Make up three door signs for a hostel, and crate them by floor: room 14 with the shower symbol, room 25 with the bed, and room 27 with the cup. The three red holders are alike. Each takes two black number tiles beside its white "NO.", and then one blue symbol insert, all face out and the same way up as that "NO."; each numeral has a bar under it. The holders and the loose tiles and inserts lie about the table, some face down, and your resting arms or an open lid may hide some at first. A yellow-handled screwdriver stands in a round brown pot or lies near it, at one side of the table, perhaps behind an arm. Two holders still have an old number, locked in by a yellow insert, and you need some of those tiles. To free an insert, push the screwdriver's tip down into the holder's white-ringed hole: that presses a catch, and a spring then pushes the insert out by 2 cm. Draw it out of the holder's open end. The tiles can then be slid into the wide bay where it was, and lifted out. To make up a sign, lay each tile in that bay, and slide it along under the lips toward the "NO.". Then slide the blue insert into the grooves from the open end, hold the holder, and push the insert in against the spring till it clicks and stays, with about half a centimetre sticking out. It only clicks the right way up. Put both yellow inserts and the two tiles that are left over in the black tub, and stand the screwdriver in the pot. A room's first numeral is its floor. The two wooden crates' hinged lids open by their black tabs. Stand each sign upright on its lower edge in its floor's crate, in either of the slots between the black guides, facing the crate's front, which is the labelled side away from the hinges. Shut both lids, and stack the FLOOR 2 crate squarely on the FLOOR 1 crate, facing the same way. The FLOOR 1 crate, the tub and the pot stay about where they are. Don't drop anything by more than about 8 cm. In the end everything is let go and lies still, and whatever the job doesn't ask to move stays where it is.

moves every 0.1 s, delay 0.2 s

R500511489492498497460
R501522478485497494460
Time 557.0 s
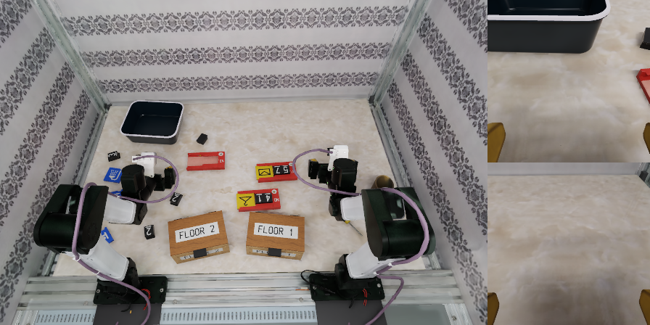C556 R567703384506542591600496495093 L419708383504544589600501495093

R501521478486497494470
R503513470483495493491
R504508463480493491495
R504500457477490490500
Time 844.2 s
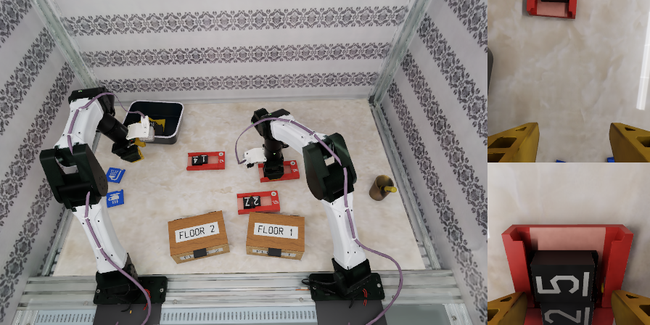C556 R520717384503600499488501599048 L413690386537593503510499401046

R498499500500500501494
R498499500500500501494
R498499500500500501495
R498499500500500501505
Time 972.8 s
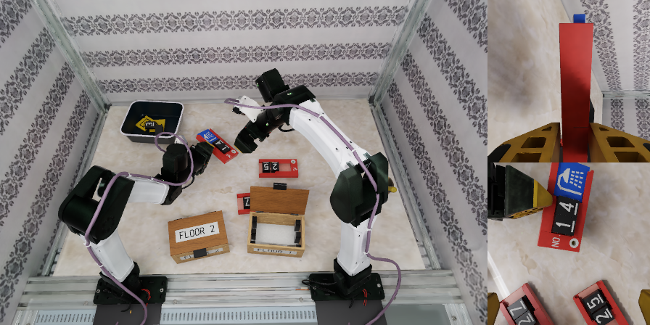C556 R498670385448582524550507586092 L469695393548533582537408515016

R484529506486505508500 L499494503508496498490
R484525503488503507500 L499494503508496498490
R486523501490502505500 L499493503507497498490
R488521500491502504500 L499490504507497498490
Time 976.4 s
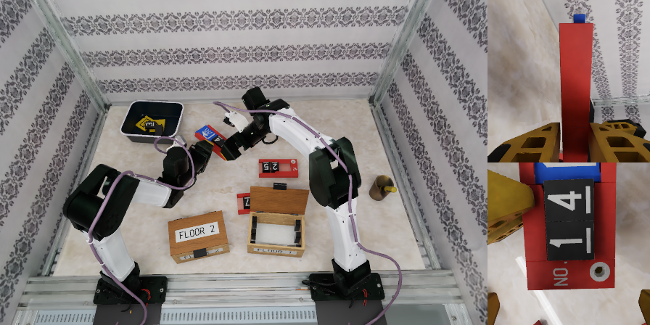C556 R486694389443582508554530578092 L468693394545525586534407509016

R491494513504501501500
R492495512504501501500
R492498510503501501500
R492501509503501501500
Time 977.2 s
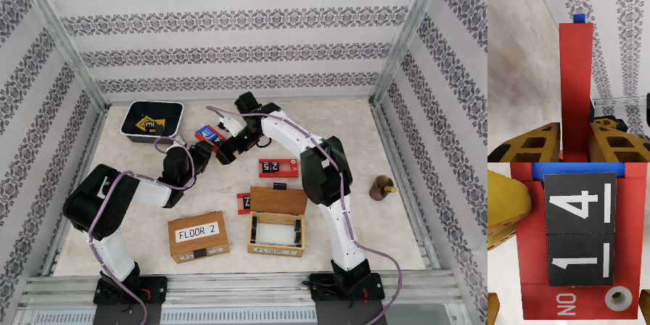C556 R482699388444583504553532578092 L468693394545525586535407509016

R495494513505502502500
R496494513505502502500
R496494513505501502500
R496494512505501501500
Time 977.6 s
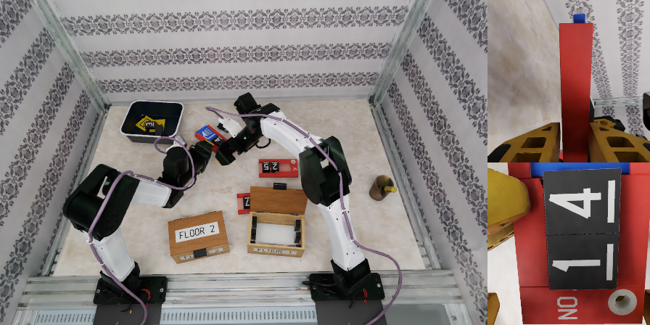C556 R482699388444583504554532578092 L468693394545525586535407509016

R497495510504501501500
R499497507503501500500
R501499504
R501500503
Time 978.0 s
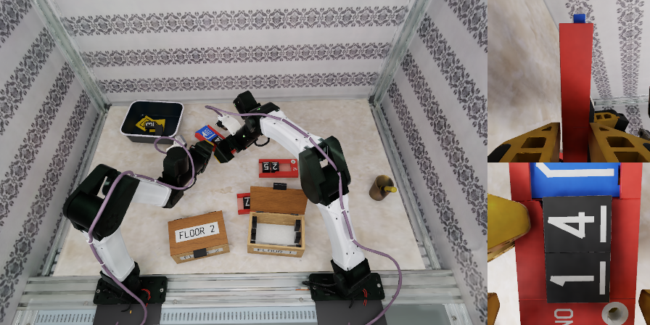C556 R480698390442581507553531579092 L468693394545525586535407509016

R501500502
hold
hold
hold
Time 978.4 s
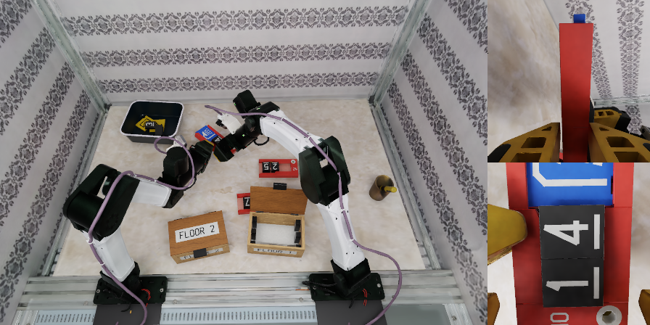C556 R480697391443582508554529579092 L468693394545525586535407509016

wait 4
R501500499500500500467
R501500499500500500467
R501501499500500500482
R500500498499500501491
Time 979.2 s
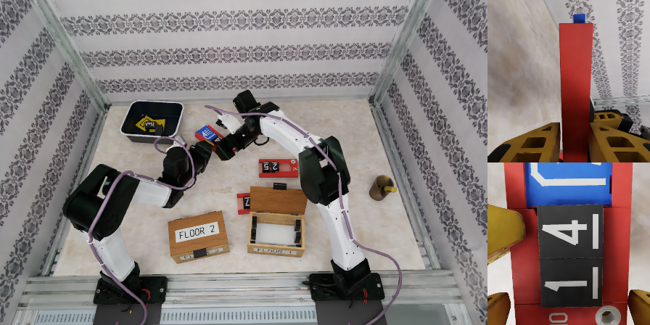C556 R481698392444582509554529579070 L468693394545525586534407509016

R500500498499500501490
R500500498499500500490
R500500498
hold
L500500500500500500522
L500500501500500500522
L500500500500500500517
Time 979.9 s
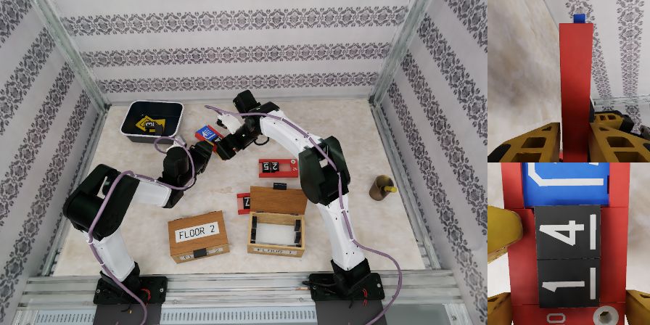C556 R481698392444582509554529579070 L468693394545525586534407509018

hold
hold
hold
L495500493499501501500
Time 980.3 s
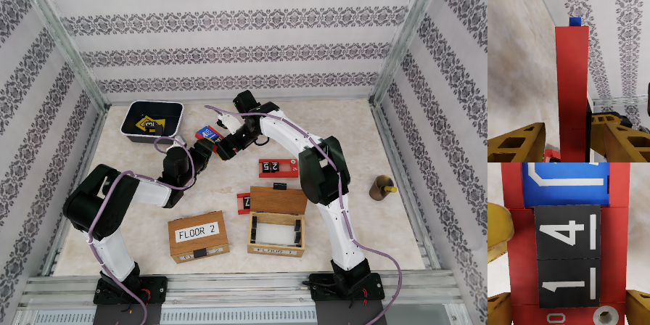C556 R481698391444582509555529578070 L468693394545525586534406509037

L490499486498501502500
R504491503501501502490 L486499471498504504500
R509483507502503502490 L487496460498508506500
R509483507502503502490 L490499467498508506500
R502478510506509507490 L491502476499514510507
R496473513510515511490 L491507481499519514507
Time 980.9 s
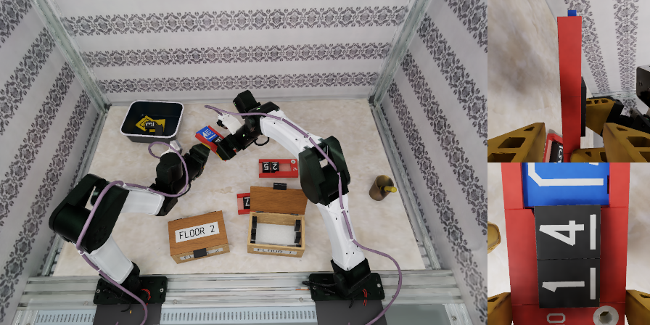C556 R481698391444582508555529578070 L465690386547525585535407508037

R490475512513520515490 L485505485501523516500
R486467516517524519490 L483500486503526516500
R482464516519520519490 L489500494504521513500
R481462515518516517490 L497499500504517509500
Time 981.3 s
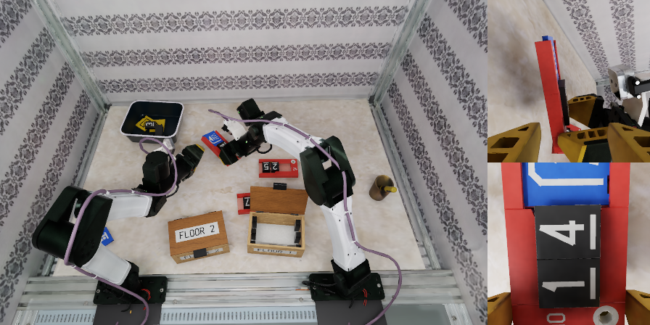C556 R484705389444582512565534568070 L460688383555527579543410501043

R484462516516512515490 L504495506504512506500
R489463515515510512490 L504496508503509504500
R492463514514507510490 L504503508500506504500
R492463513514505508490 L504508507499504503500
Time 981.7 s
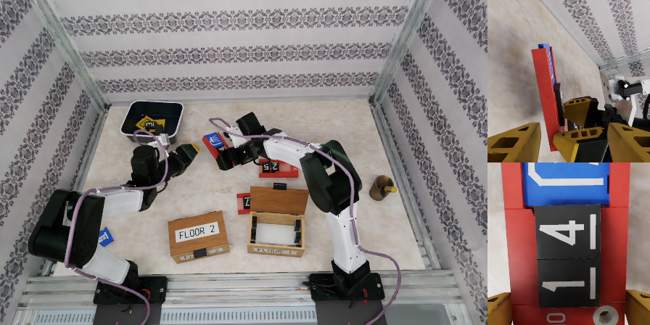C556 R481708387440576524571538559070 L458686384563527572549413490043

R492462512514504507490 L506508507498503503500
R493463510513504507490 L507507507498502502500
R494465509512503507490 L508504508
R494464510512503506490 L507504507
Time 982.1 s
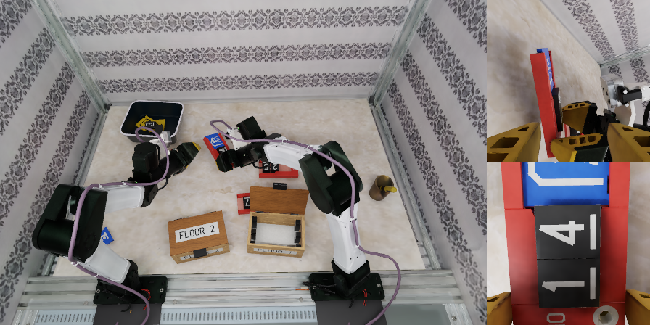C556 R481709387440576526572538557070 L458688385564529571550414490043

R494463512513502506490 L506503505
R493461513513502506490 L504501505
R494461513513502506490 L503500505
R494461513513502506490 L503500505
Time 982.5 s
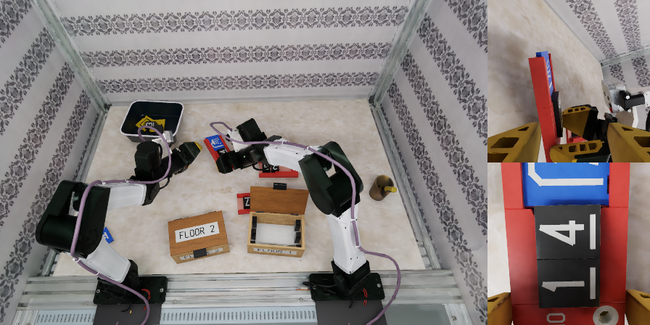C556 R481710386440576526573539556070 L459689386564529571550414491043

R494461513513502506490 L503501504
R494464512512501506490 L502501503
R494472510510501505490 L501502501
R497486506506501503490 L500503500
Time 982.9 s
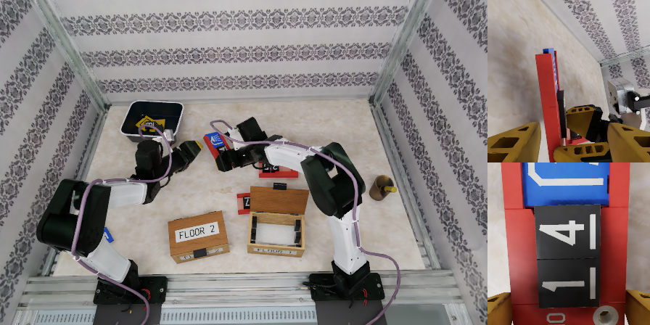C556 R480704387438572531572537558070 L460688387565529571550414490043

R499499503 L500503500
R501506500 L500503500
R501506499
R501505499
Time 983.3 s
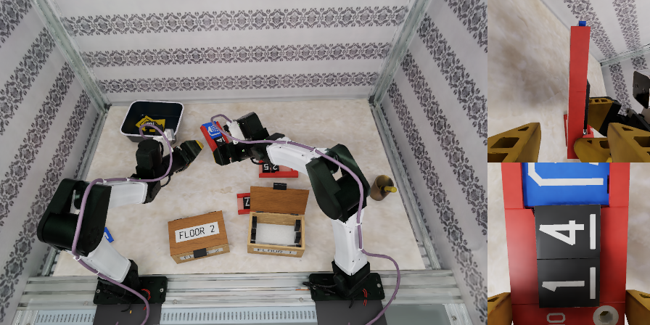C556 R479699389436568536571536560070 L460688387565529570550414489043

R500505499
R500505499
R500504500
R500504500
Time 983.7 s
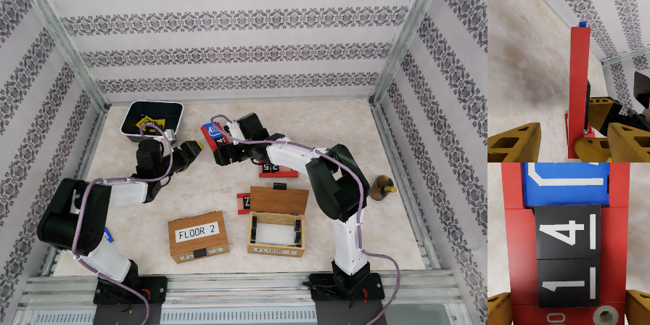C556 R479699389436568536572536560070 L460689387565530570551414490043

R500504500
R500504500
R500503500 L505500505501500500500
R500504500 L511500510502501500500
R500503500 L514501514
R500503500 L513500514503500500500
R500503500 L510498513504500500500
R500503500 L508496511504499499500
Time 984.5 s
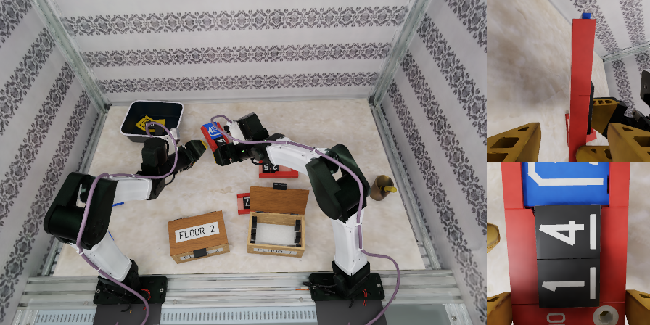C556 R479699389436568536572536560070 L464691390566532568551415490043

R500503500 L505494510505499499500
R500503500 L504494509505499499500
R500503500 L504494509504499499500
R500503500 L505494510504499499500
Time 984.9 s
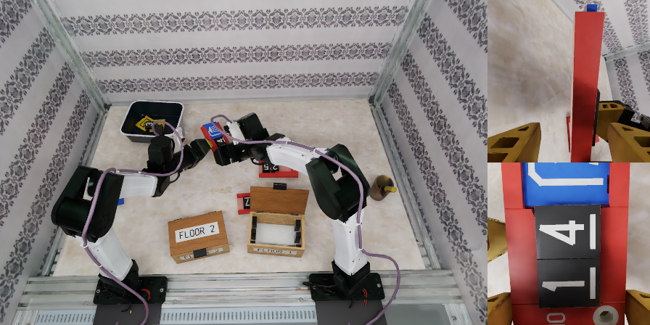C556 R479699389436568536572536560070 L466693392566532567552415490043

R500503500 L506495509504499499500
L504495508503499499500
L502494506503499499500
L500493505503499499500
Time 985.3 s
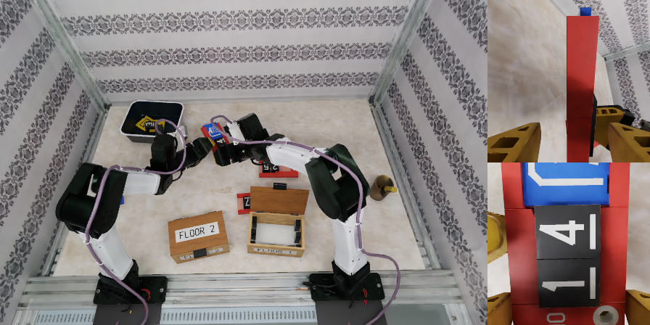C556 R479700389436568536572536560070 L468693394567532567552415489043

L499494504503499499500
L499495503503499499500
L499495503503499499500
L499496503502499499500
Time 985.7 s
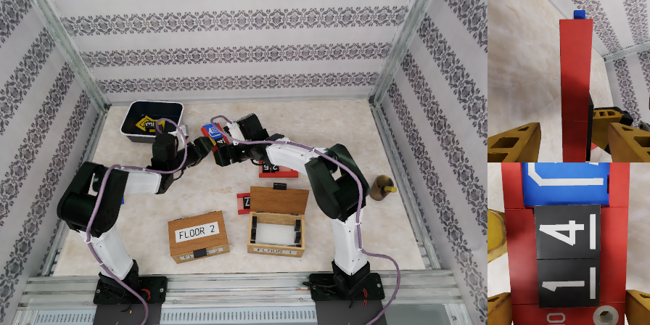C556 R479700389436569536572536559070 L469693394567532567552415488043

L499496503
L499498502
L499498501
hold
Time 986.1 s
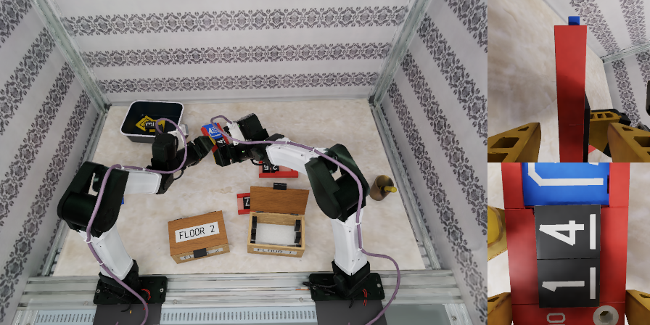C556 R479700389436569536572536559070 L469692395567530568551415487043

hold
hold
hold
L499500500500499499465
L499500500500499500465
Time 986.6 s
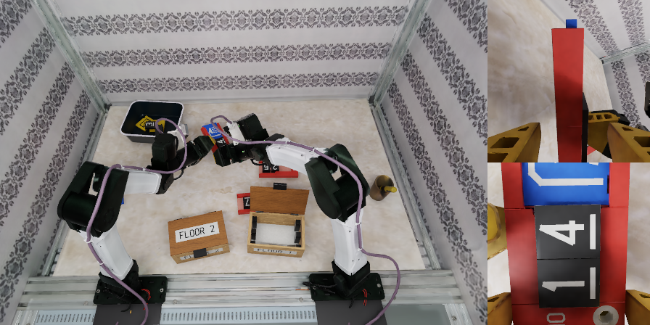C556 R479700389436569536572536559070 L469692395567530568551415487043

L499500500500499500482
L501498499500501499493
L501498498500501499493
L501498499500501499493
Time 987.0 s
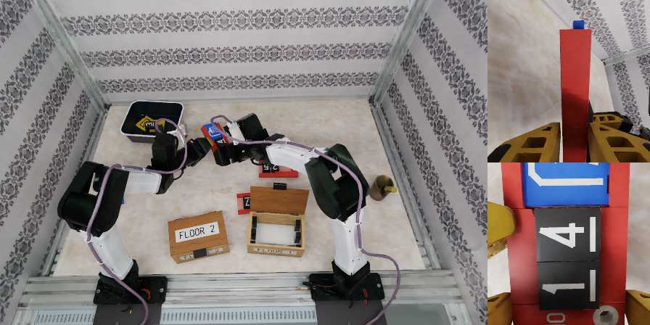C556 R479700389436568536572536559070 L468692395565530569552415488016

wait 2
R500500499499499499522
R500500499499499499522
R500500499499499499515
R501503497
R502505496 L501499499
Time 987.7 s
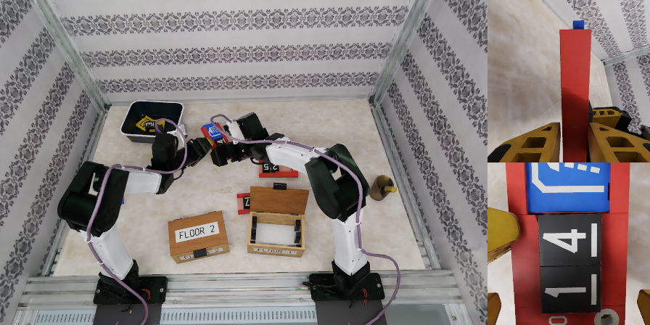C556 R478699390436567537572536560090 L468692395565530569552415488016

R502505497
R509501494 L501499499
R516496491497500498500
R522486489499500499500
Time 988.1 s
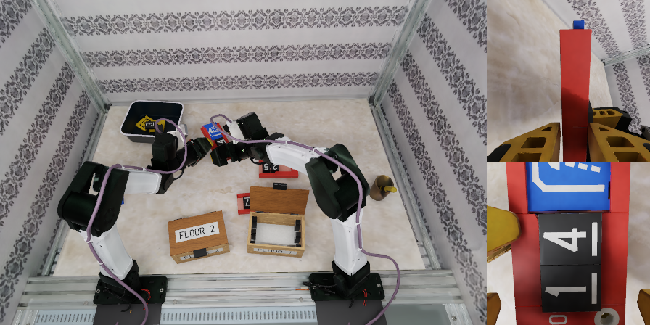C556 R479700389436569535572536560090 L468692395565530569552415488016

R526477486
R527470487502501501500
R522469489503501502500
R519477490504502502500
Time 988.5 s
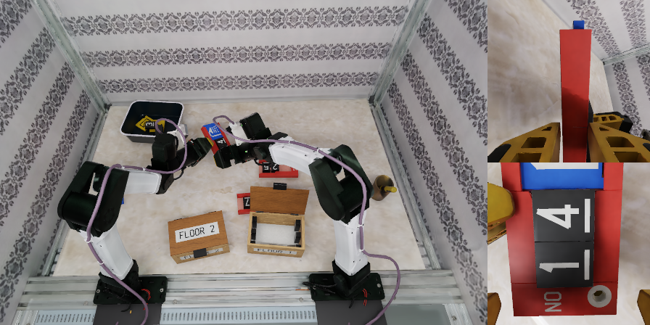C556 R483697387437570534572536559090 L468692395566530569551415488016

R519487489503503502500
R518492491502503502500
R511493497503503502500
R504491502504502503500
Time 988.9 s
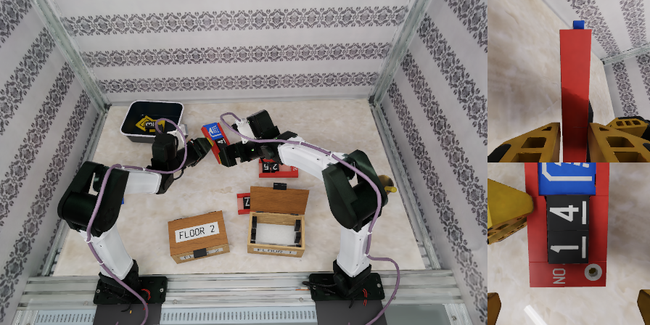C556 R487694384437570535572535559090 L468692395566530569551415488016

R500492502504501503500
R498494502504501503500
R497497502503501502500
R498498503503501502500
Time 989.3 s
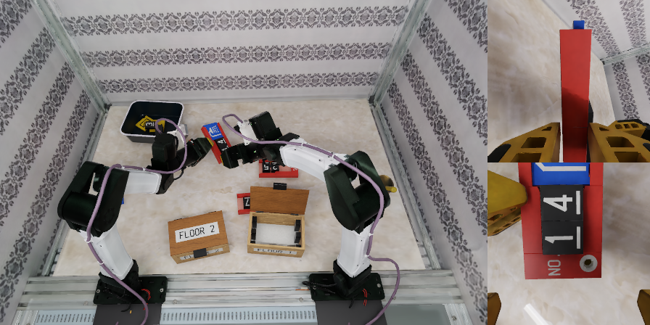C556 R488694384437569535572535559090 L468692395566530569551415488016

R498498502502502502500
R498498502502502502500
R499498502502502502500
R499498502502501502500
R499498502502501502500
hold
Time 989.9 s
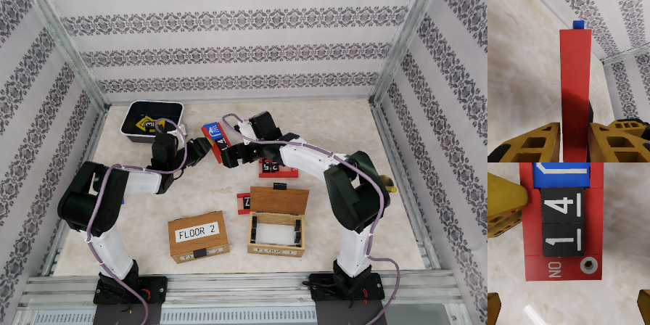C556 R488693385437569536572535560090 L468692395566530569551415488016

hold
R501502499
hold
hold
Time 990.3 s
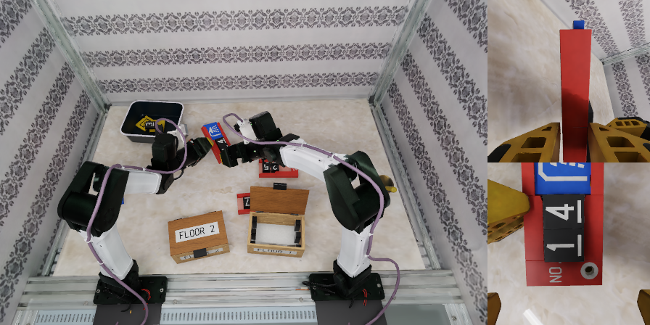C556 R487693385436567537572536560090 L468692395566530569551415488016

hold
hold
R494501503501501501500
R488503507502502502500
R485508509
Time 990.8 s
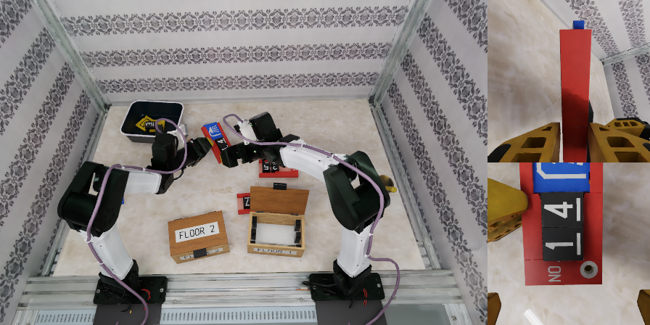C556 R487693385436567537572536559090 L468692395566530569551415488016

R485514510
R488518511
R491516511499502499500
R493508511
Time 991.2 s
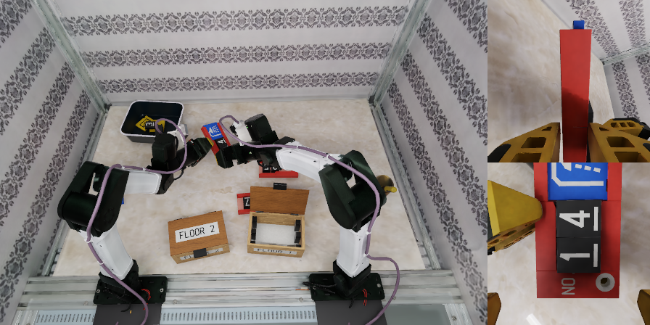C556 R482696385434565537571537560090 L468692395566530569551415488016

R493504512
R492502513502501499500
R490503513
R490506513
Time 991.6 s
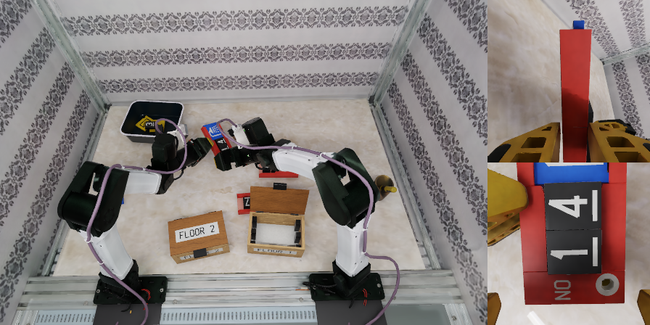C556 R481699385435566536571538559090 L468692395566530569551415488016

R493506511
R495503511
R496500511
R496498511
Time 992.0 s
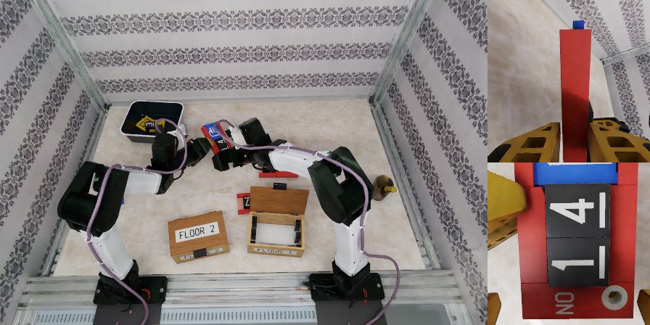C556 R480701386435567536571537559090 L468692395566530569551415488016

R496499510
R497499510
R498500508
R499501505
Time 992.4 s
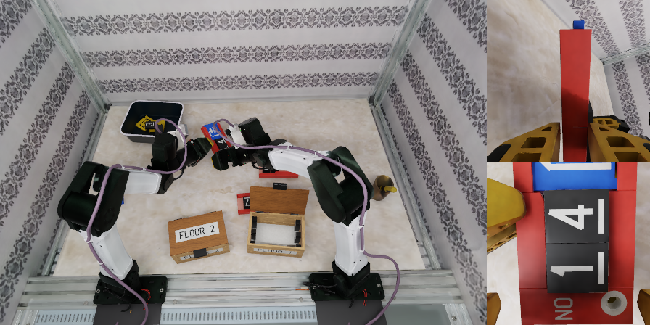C556 R479700387435566537571537559090 L468692395566530569551415488016

R500501502
hold
hold
hold
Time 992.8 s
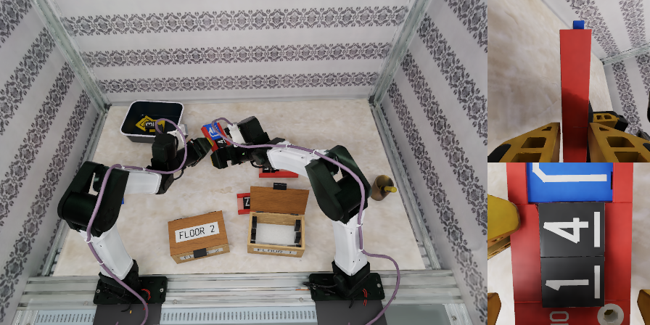C556 R479700388436566538572536559090 L468692395566530569551415488016

R500500500500499500469
R500500500500499500469
R500500500500500500484
R499500499499499501491
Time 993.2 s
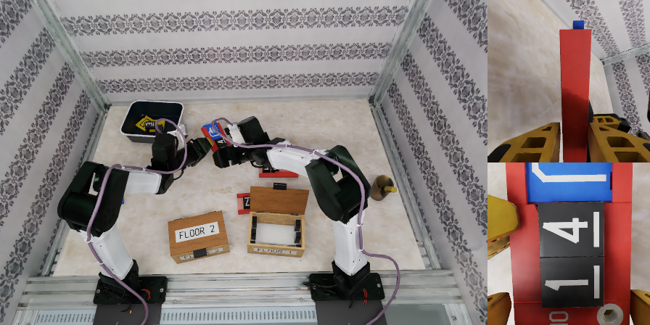C556 R479701389436567539573535559070 L468692395566530569551415488016

R499500499499499501490
R499500499499499501490
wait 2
L500500500500500500522
L500499500500500500522
L500500500500500500515
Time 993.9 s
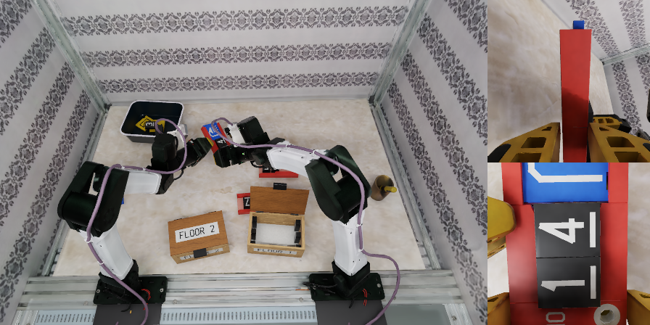C556 R479701389436567539573536559070 L468692395566530569551415488019

R500495500 L500503499
R500493500 L500504499
R500494500 L500504499
R500494500 L494503493498500501500
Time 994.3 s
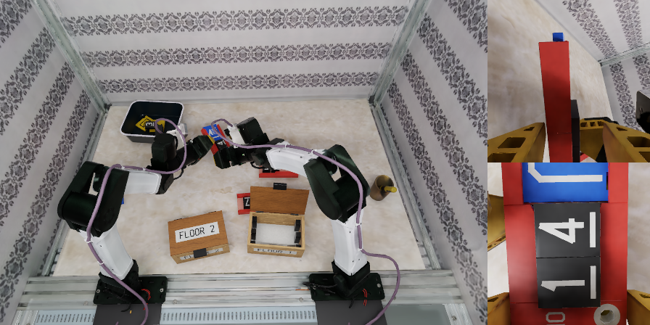C556 R479702388436567537573536558070 L468691395566528570551415486037

R500494500 L487502487497501501500
R500494500 L480499478497501502500
R500494501 L477496475497501502500
R501494501 L477497476497501502500
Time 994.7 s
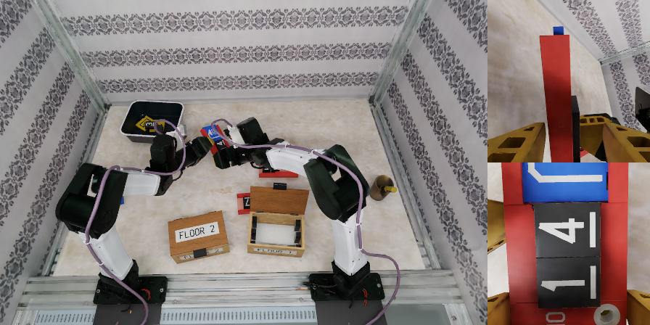C556 R479702388435567537572537559070 L466690392567528569550415487037

R501494501 L484502481497502503500
R500494501 L487506485497501503508
R500495501 L488507488497500503508
R500494501 L488507490498499503500
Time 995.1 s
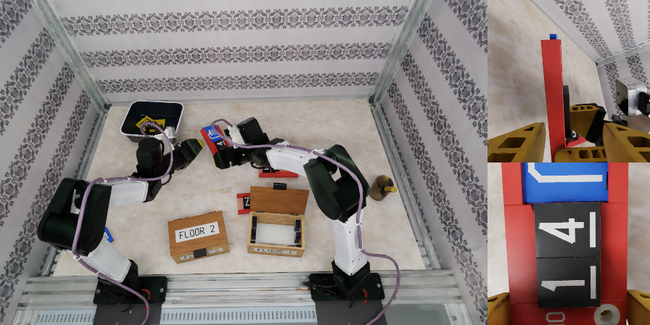C556 R479702388435567536572537559070 L461686387566527570550414486040

R501495501 L493507495498500503500
R501495501 L499509499498501503500
R500495501 L503511501497501503500
R500495501 L505512502497501503500
